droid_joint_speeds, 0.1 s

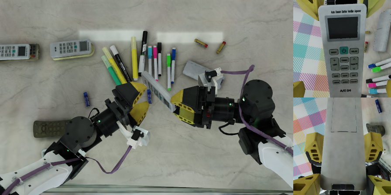R joints 18 87 29 39 -64 91, 268 -64 165, 13 98 -15, -32 -10 -94, 44. L joints -39 92 22 63 14 76, 291 16 150, 60 -79 -13, -30 -8 -95, 81. Camera 151 -1 847, 20 1 -98, 0 -100 -1

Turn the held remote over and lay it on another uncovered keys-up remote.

[0.00, 0.00, 0.00, 0.00, 0.00, 0.00, 0.64, -0.05, 0.20, 0.20, 0.01, -0.06, -0.02, 0.13]
